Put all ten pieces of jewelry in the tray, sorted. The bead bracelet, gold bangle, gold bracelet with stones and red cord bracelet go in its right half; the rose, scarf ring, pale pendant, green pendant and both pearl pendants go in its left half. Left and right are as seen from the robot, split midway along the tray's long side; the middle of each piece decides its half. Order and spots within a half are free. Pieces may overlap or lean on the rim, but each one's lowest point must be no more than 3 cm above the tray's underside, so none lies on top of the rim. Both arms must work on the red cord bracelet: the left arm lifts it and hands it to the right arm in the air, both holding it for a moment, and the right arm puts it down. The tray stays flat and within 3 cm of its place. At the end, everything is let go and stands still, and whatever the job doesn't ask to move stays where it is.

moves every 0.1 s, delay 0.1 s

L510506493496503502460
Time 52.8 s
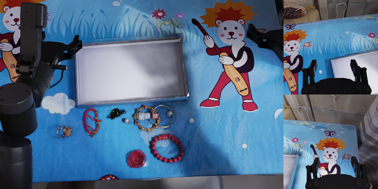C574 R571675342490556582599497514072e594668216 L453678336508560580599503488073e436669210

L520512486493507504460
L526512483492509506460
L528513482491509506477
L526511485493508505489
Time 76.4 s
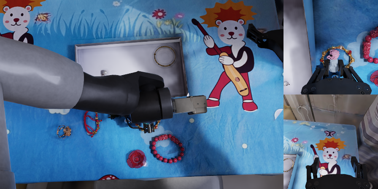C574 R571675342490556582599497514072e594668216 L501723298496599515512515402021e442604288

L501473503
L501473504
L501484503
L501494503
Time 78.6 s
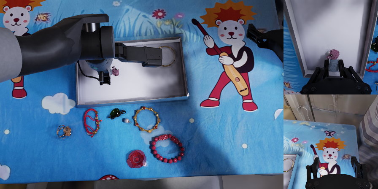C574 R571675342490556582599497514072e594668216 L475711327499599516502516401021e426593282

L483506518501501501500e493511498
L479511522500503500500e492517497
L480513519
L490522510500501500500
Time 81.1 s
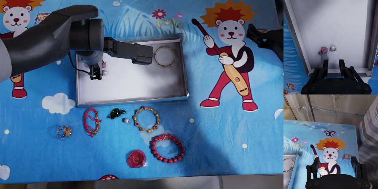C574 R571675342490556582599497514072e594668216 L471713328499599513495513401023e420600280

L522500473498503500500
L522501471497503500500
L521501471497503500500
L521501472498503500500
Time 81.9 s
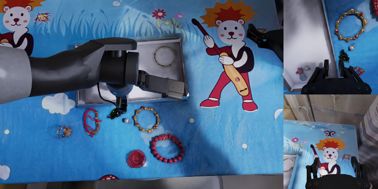C574 R571675342490556582599497514072e594668216 L488712306499600507488507401022e424603282

L520502473497503500500
L513502483
L510503487499502500500
L510504486
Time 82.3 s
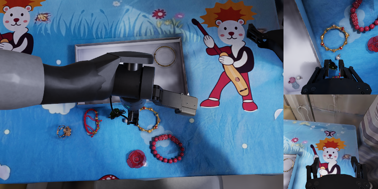C574 R571675342490556582599497514072e594668216 L494713298499600504485504401022e428606284

L510505485498502500500e511499504
L508504488e511495505
L505503494
L504502495
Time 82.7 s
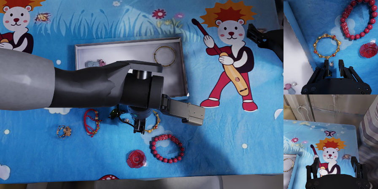C574 R571675342490556582599497514072e594668216 L498714294499600502483502401022e431606285

L504503492499501500500
L505503492e509494504
L505503493e511492504
L503501497
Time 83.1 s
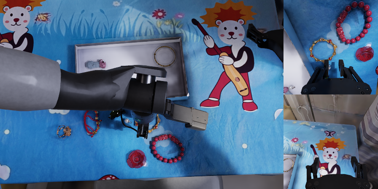C574 R571675342490556582599497514072e594668216 L500715291499600501483501402022e433606286

L501501498
hold
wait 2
L500511497499501500500
L499521495
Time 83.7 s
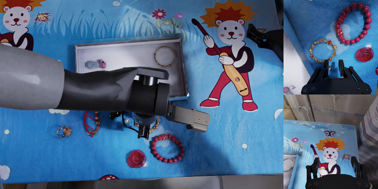C574 R571675342490556582599497514072e594668216 L501716290499600502482502402022e435606286

L498526496
L499526498
L499518500e510505502
L499511500e508499502
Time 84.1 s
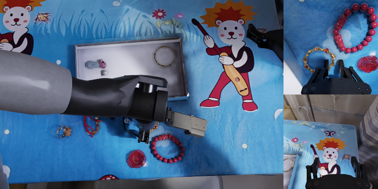C574 R571675342490556582599497514072e594668216 L500725289499600501481501402022e437610286

L499504502500500501492
L499503502500500500487
L498502501500500500489
L498501500500500501492
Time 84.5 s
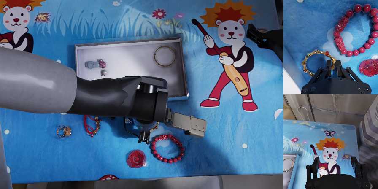C574 R571675342490556582599497514072e594668216 L501727289499600501481500402008e439610287

L499501501500500500493
L500501500500500500495
L499501500500500500495
L499495500
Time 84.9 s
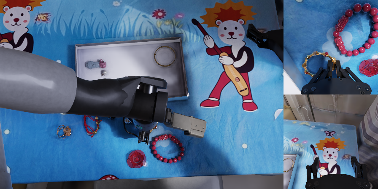C574 R571675342490556582599497514072e594668216 L501727289499600501481500402008e439610287

L499490500
L499481502
L500475502
L501473502
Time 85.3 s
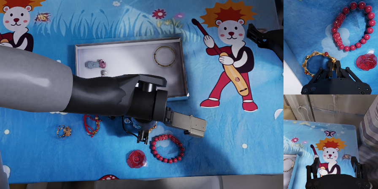C574 R571675342490556582599497514072e594668216 L500722289499600500481500402008e437607287

L501473502
L501484502e502483501
L501494502e504489501
L499499502
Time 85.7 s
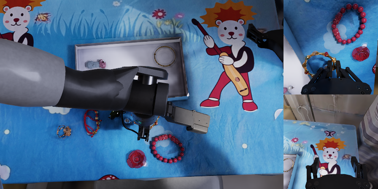C574 R571675342490556582599497514072e594668216 L500714289499600500481500402008e436600287

hold
L500497514
L500495527
L498495538
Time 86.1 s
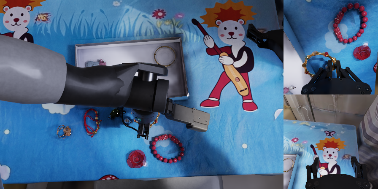C574 R571675342490556582599497514072e594668216 L500713292499600499481499402008e437598287

L498497539
L498498535
L498499535
L498499537
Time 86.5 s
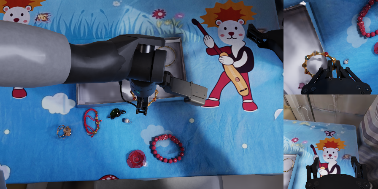C574 R571675342490556582599497514072e594668216 L500712307500600500481500402008e441595288

L497499536e505506501
L497499536e504510501
L500501534500500500493
L501501532
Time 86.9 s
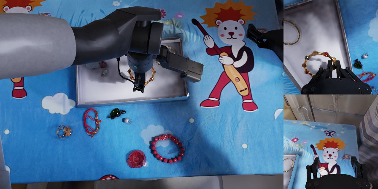C574 R571675342490556582599497514072e594668216 L498712320499600500480500402008e444597289

L499511529
L497522527e511527501
L497517515e504524500
L501520502
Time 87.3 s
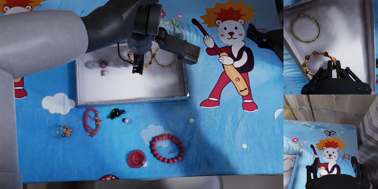C574 R571675342490556582599497514072e594668216 L497716331498600501479501402008e449602290

L502526500
L500523499
L499514499
L499506501500500500516e497510498
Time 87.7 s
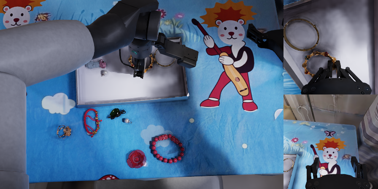C574 R571675342490556582599497514072e594668216 L498724331499600501480500402008e450609289

L499503500500500500516e496508498
L500501499500499499513
L500499500
L500490500
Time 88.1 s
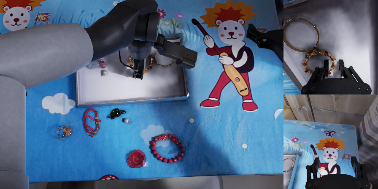C574 R571675342490556582599497514072e594668216 L498725332499600501480501402023e449611289

L500481501
L500472502
L500467501
L501478501
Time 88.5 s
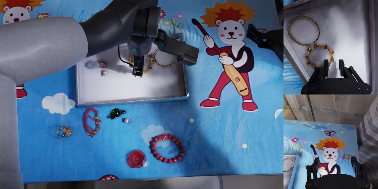C574 R571675342490556582599497514072e594668216 L497717331499600501480501402023e447607289

L501492502e496500500
Le498505499
hold
hold
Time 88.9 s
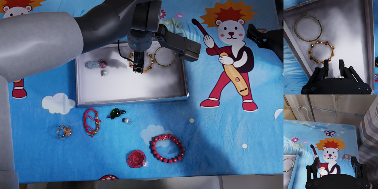C574 R571675342490556582599497514072e594668216 L498714332499600501480501402023e445604289

L495499487
L491498474
L490497466499501500500
L491497465
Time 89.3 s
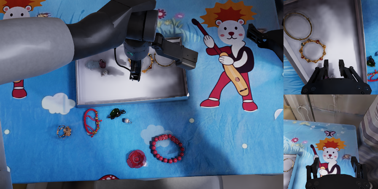C574 R571675342490556582599497514072e594668216 L495714325498600501480501402023e440603288

L492497469
L491498469
L491499469
L492500470500501500500
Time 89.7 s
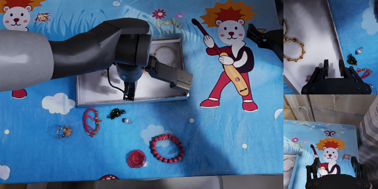C574 R571675342490556582599497514072e594668216 L491713312498600501480501402023e432602285

L496500481
L497502484
L496503485
L496504484
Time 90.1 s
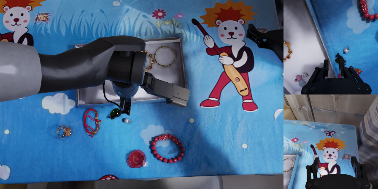C574 R571675342490556582599497514072e594668216 L489713304498600501479501402023e427603284

L497503487
L497503489
L498502491
L498502492
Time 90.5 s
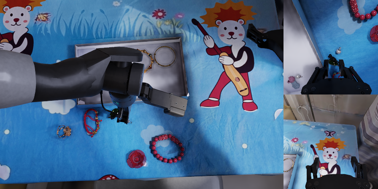C574 R571675342490556582599497514072e594668216 L488714299498600501479501402023e425604282

L498502492
L498502491
L498502493
L499501496
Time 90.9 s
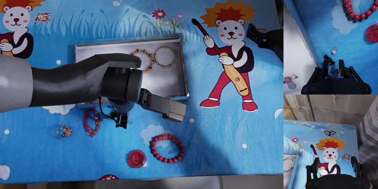C574 R571675342490556582599497514072e594668216 L488715297498600501479501402023e424605282

hold
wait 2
L500510499500501500500
L500520499
L500525499
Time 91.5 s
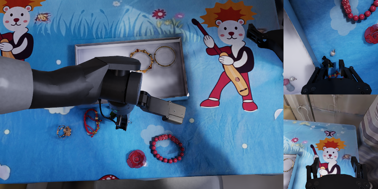C574 R571675342490556582599497514072e594668216 L488717296499600501478501402023e424606282

L500526499
L500519500
L499511500
L500504501500500500495
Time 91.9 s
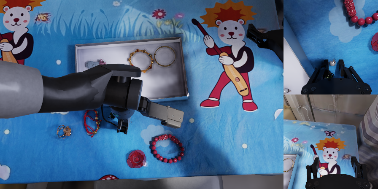C574 R571675342490556582599497514072e594668216 L488726296498600501478500402023e426611282

L500502500500500500495
L500502500500501500492
L500501499500501500492
L500501499499500500493
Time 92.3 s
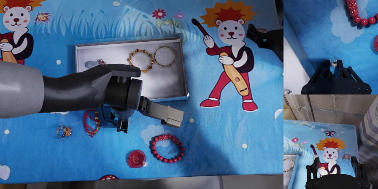C574 R571675342490556582599497514072e594668216 L488726296499600501478501402015e426612282

L500501499499500500494
L500501499500500500495
L500500499500500500495
L500500500500500500506
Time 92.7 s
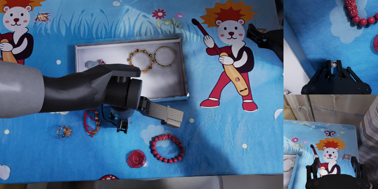C574 R571675342490556582599497514072e594668216 L488726296499600501478501402012e426611282

L500495500
L500490500
L500481500
L501475501
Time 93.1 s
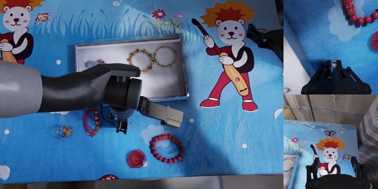C574 R571675342490556582599497514072e594668216 L487724295498600500478500402013e425610282

L502473502
L501473503
L501483503
L501493502
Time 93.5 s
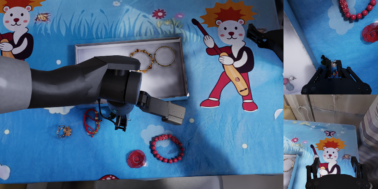C574 R571675342490556582599497514072e594668216 L487715296499600501478500402013e423604281

hold
hold
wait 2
L498496515500502500500
L494494529500505500500
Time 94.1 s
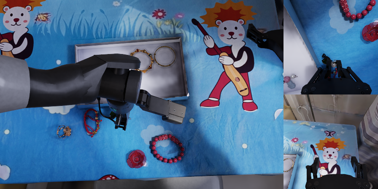C574 R571675342490556582599497514072e594668216 L488713296499600500477500403013e423603281

L494496526502503500500
L493499525501503501500
L492501530500505501500
L491499538501505501500
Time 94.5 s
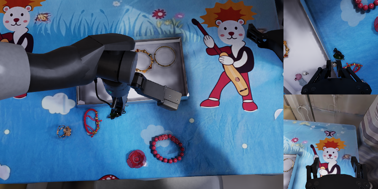C574 R571675342490556582599497514072e594668216 L485712306500600500471500404013e425599283

L491508535501506500500
L492516533501507500500
L493515521500505501500
L496522508500503501500e505519502
